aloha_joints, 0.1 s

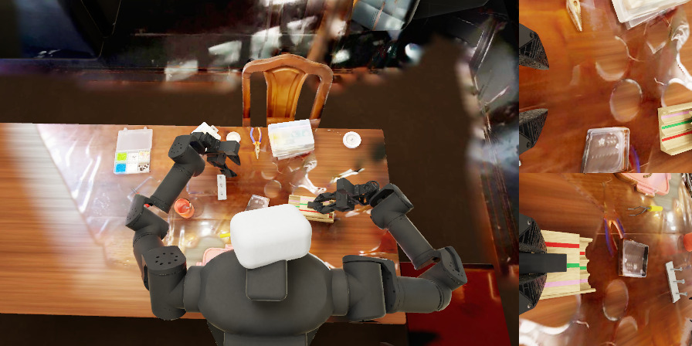R joints -2 -61 25 -105 -18 13 60, 330 -204 77, 1 71 -71, 99 -11 -10, 22. L joints -41 32 -43 -78 -14 14 -82, 478 121 87, -12 -48 -87, -97 22 0, 44. Camera -5 8 1345, 35 1 -94, 2 -100 -1
[-0.714, 0.564, -0.757, -1.366, -0.245, 0.248, -1.438, 0.47, -0.040, -1.056, 0.432, -1.829, -0.318, 0.219, 1.052, 0.24]

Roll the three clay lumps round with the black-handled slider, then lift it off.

[-0.714, 0.564, -0.757, -1.366, -0.245, 0.248, -1.438, 0.48, -0.045, -1.048, 0.439, -1.838, -0.313, 0.230, 1.048, 0.00]
